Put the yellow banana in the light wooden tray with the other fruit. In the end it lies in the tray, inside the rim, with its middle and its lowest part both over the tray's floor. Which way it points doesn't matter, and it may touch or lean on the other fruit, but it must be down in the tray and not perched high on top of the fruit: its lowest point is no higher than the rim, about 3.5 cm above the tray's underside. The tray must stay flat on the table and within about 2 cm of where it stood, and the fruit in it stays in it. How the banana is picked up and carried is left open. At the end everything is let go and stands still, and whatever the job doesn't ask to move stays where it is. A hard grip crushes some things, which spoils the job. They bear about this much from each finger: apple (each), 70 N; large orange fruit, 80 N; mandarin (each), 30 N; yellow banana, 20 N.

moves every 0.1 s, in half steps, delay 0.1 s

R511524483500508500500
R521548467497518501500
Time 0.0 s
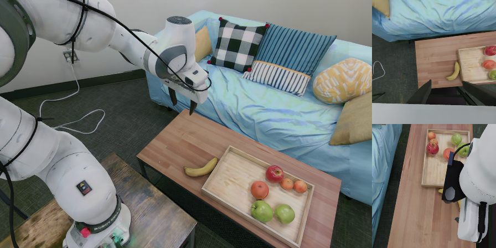C547 R493641396502600507576503435080e427526306

R539586442497532501500
R553616424497542503500
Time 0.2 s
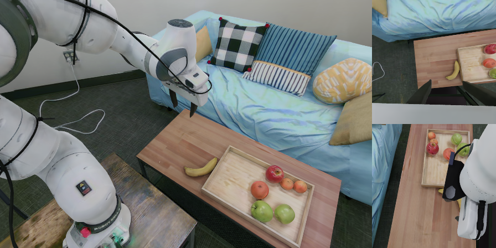C547 R494644395501600507574503432080e428526307

R559636413495548502500
R560644412495550502500
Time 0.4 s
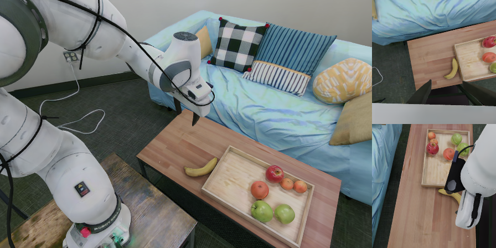C547 R498652389501600506566504425080e431526310

R555650418494550500500
R552652426494550500500
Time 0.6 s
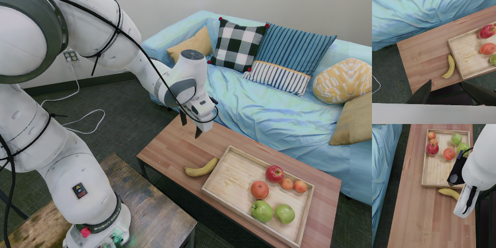C547 R502663382500600505556504417080e436527314

R544658436493550502500
R540662445493550502500
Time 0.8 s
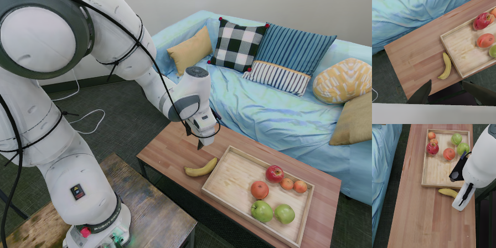C547 R506673377501600503546503411080e444528319

R531644463495544502500
R523624479496536500500
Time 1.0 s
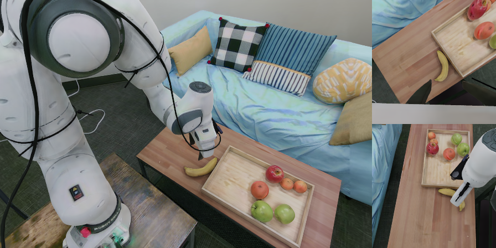C547 R508685372500600502534501406080e453532325

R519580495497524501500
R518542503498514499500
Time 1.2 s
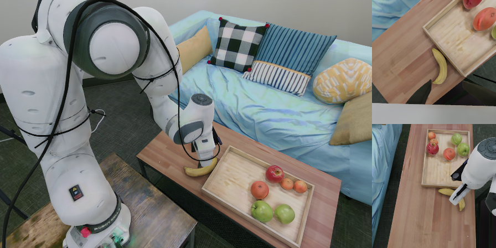C547 R508694370499600500526501403080e460535330

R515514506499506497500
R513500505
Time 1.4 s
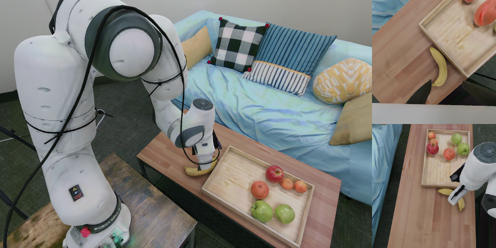C547 R509698370498600500523500403080e464538332

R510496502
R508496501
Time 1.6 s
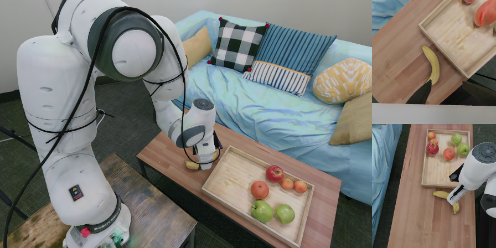C547 R509698370499600500523500403080e464538332

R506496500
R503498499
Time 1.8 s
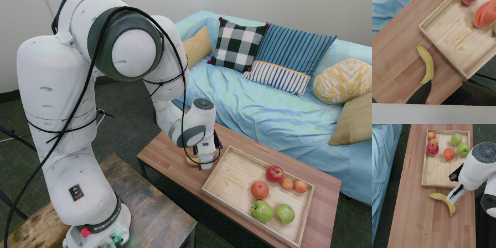C547 R510698371500600500522500403080e464538333

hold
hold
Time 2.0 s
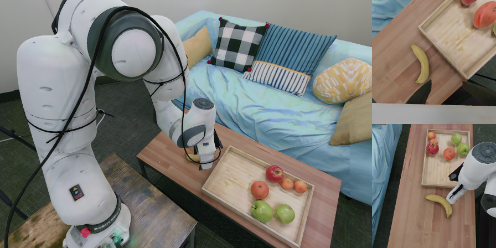C547 R510698371500600500522500402080e464538333

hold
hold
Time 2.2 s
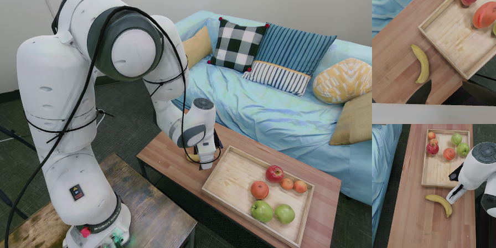C547 R510698371500600500522500402080e464538333

hold
R508498524500494500500
R516500547500486500500
R527504579500476500493
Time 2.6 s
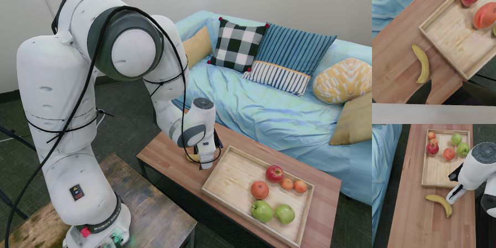C547 R511697372501600500523500403080e464538333

R534514601499470502493
R534544601498464506492
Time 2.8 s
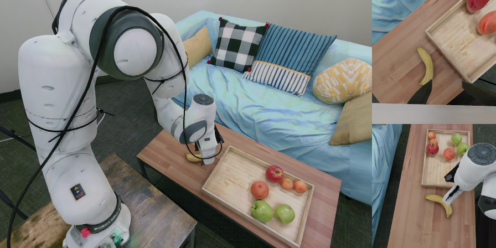C547 R513696377503600501528500404076e464539334

R532570594495462507495
R524604565495472507493
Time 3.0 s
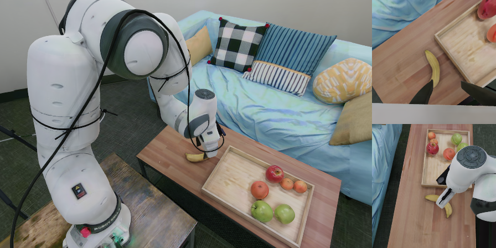C547 R515697385503600502536500407071e466542338

R516628543495482507495
R510624523497488507495
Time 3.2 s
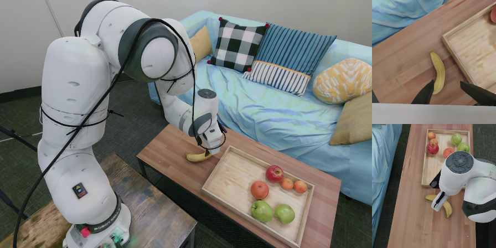C547 R517703390502600501541500409067e470546342

R510612512499492504500
R512584509499492502500
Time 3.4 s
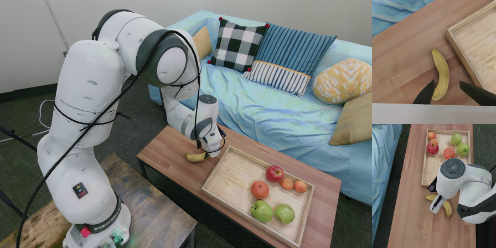C547 R516712391500600500543500409064e475552346

R512558507500494500500
R510534508500494500487
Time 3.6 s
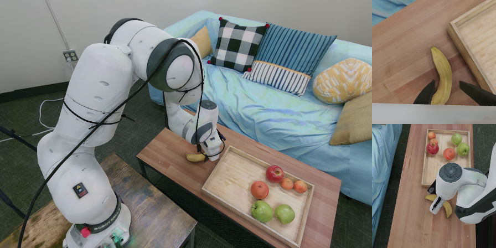C547 R517718391500600500543500410063e478557349

R508518507500494500487
R507510505502494501493
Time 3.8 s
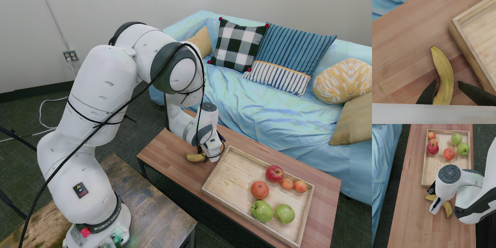C547 R517720391500600500543499410054e479559350

R505508504
R504508501
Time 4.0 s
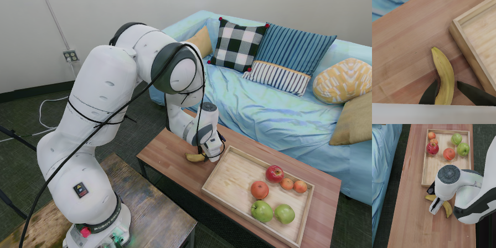C547 R518720392500600500543500410050e479559351

R502508501
R502508501499498502479
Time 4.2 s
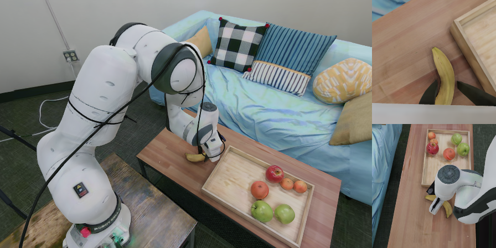C547 R518720392500600500545500411050e479559351

R502504501499500502479
R500502500500500500489
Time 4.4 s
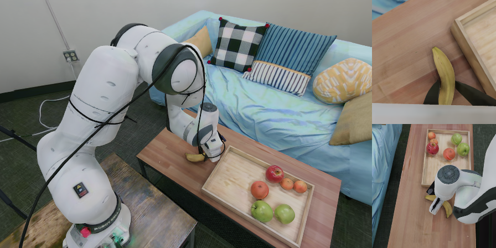C547 R518721392500600500546500411037e479560351

R498502499499502502495
R499500497
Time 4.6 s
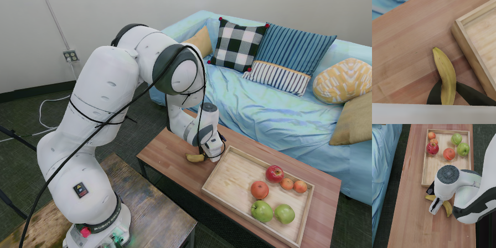C547 R518721392500600500546500411032e479560351

hold
hold
R498484499499502502507
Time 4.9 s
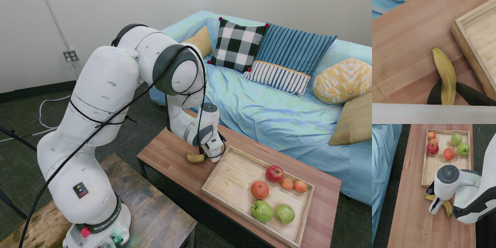C547 R518721392500600500545500411032e480560351

R496466500
R498434499
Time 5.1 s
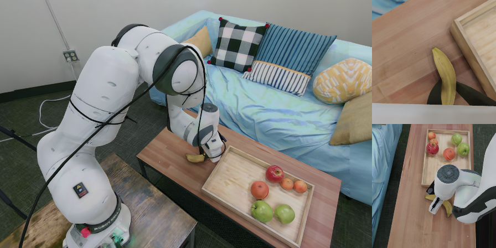C547 R518721392500600500545500411032e479560351

R500404496
R503388493
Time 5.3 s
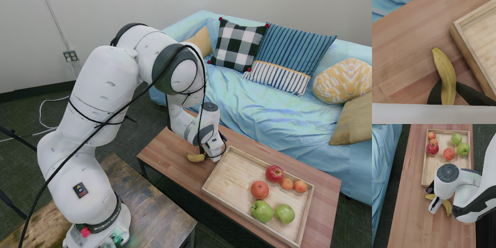C547 R519719392500600500545500411032e479559350

R501384485
R494410483
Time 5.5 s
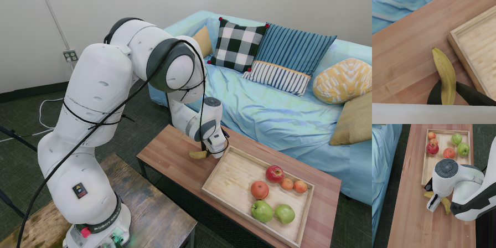C547 R521713393500600500545500411032e477555347

R486440482
R480466486
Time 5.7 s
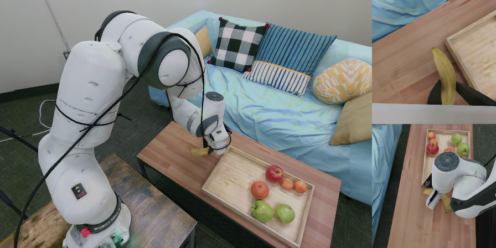C547 R523707392501600500545500411032e475551345

R476480489
R478484491
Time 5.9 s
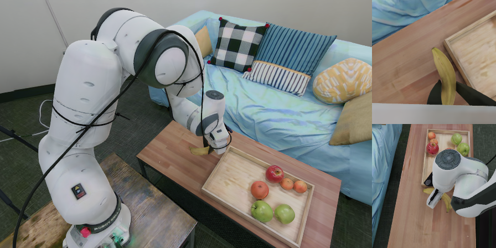C547 R522706392501600500545500411032e474550344

R481482493
R487482495
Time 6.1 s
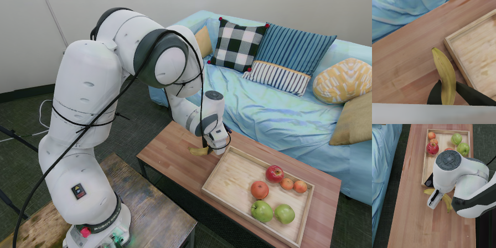C547 R521706391500600500545500411032e474550344

R493482495
R497488497
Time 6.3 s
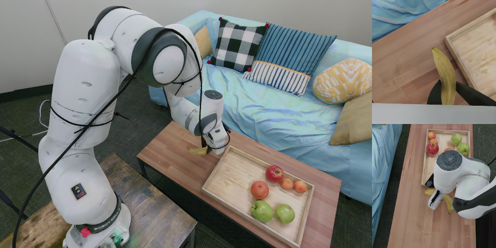C547 R520705391500600500545500411032e473549343

R499494497
hold
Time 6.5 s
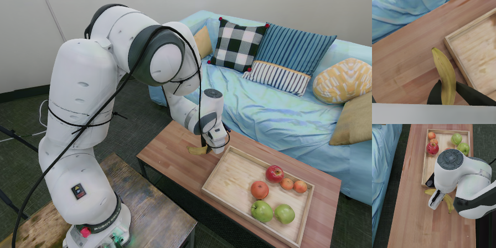C547 R520703391500600499545500411032e472548342

R500504500
R502506501
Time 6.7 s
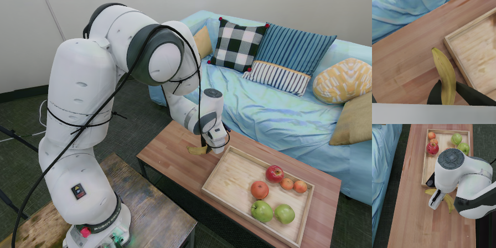C547 R520703390500600499545500411032e472547342

R503504503
R503504503
R517478494501486498500
R532452484503474499500
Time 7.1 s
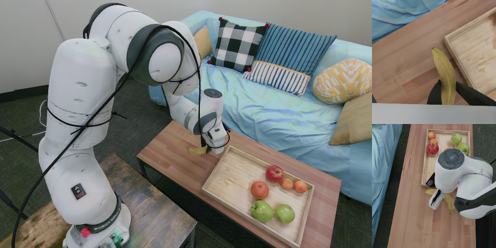C547 R520703390500600499545500411032e472547342

R570428458500458500500
R602412436500446500500
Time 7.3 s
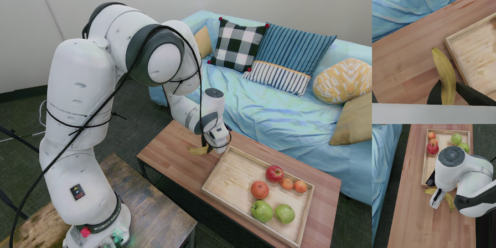C547 R522701389499600500552500414032e472546340

R630432419501438498500
R643462412501434498500
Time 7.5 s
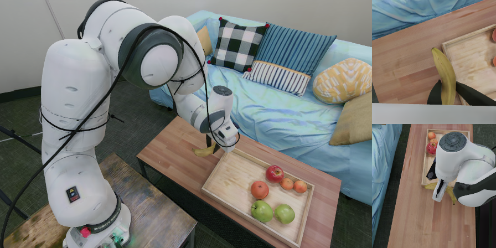C547 R529694384499600500563501422032e472544335

R637520418498432499500
R627568427498430499500
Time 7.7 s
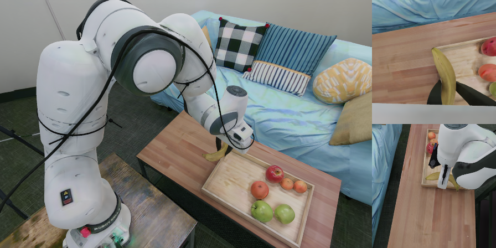C547 R539690376500600501575501434032e474543330

R599610454498442499500
R576638476498456499500
